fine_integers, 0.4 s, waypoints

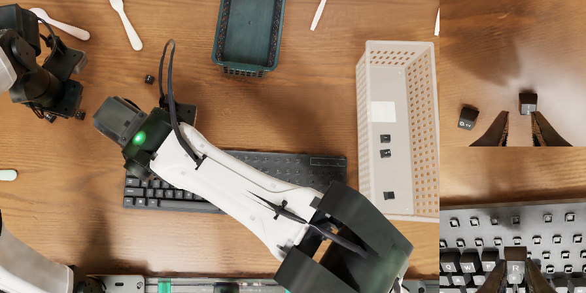R 243 97 63, 8 4 -100, -11 -99 -5, 14. L 356 320 42, 4 1 -100, -25 -97 -2, 19. Camera 133 3 719, 21 2 -98, 1 -100 -2
24288,9737,6327,-30895,1662,-1177,1418,35571,31974,4176,-31000,3983,-538,1890

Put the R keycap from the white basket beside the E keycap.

23207,10284,4757,-31272,949,-840,818,35567,31992,4182,-30999,3983,-538,1768
